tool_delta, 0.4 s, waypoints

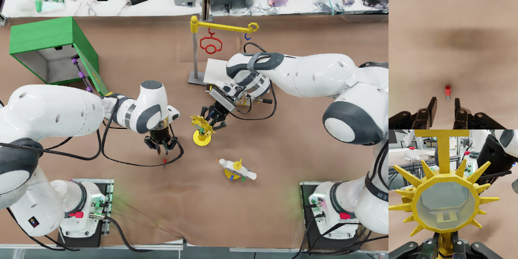R 11 941 315, -65 35 -67, -71 0 70, 17. L -159 981 228, -1 91 -42, 100 0 -3, 26. Camera 1051, -2 95 32, 100 2 0

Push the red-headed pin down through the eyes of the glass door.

R500500500500500500483 L500500558502502503499
